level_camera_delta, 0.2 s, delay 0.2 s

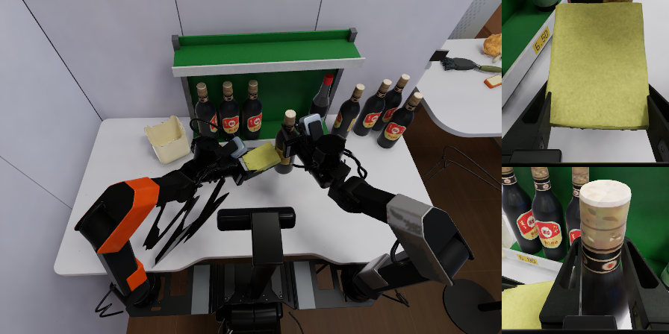R 113 555 488, -40 11 91, 92 -2 40, 28. L 28 673 447, 83 36 43, 45 2 -89, 63. Camera 838, 2 84 54, 100 -2 0

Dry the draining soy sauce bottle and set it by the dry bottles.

R497457493510501509472 L497589497495500507460
